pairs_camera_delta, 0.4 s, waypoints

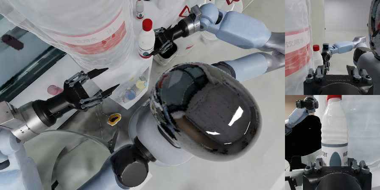R 8 -195 607, -89 46 1, -45 -88 16, 59. L -90 -50 407, 79 -50 36, 58 80 -14, 57. Camera 1467, 0 -18 -98

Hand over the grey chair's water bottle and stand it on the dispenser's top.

R: position x=-2 y=-4 z=+11 rotation rx=-0.1 ry=+0.0 rz=+0.3 grip=-40 | L: position x=+0 y=+0 z=+2 rotation rx=-0.2 ry=+0.2 rz=+0.1 grip=+1
